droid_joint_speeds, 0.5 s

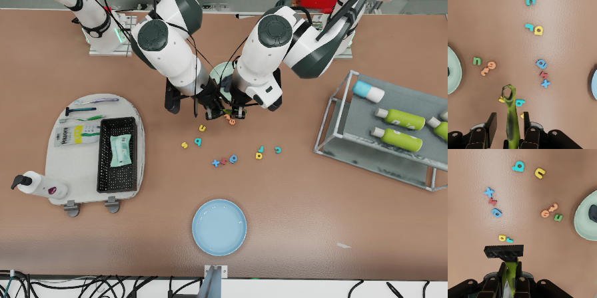R joints 24 22 22 -95 10 131 127, 494 15 282, 0 37 -93, -100 -1 0, 16. L joints -28 18 -14 -97 -6 121 -128, 489 54 278, -1 -17 -98, 100 -1 -1, 37. Camera 882 21 1035, -33 0 -95, 0 100 1

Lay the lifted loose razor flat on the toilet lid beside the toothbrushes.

[-0.16, -0.17, 0.04, -0.44, 0.19, 0.26, -0.24, 1.00, 0.10, -0.22, 0.00, -0.14, -0.06, -0.10, 0.16, 0.59]
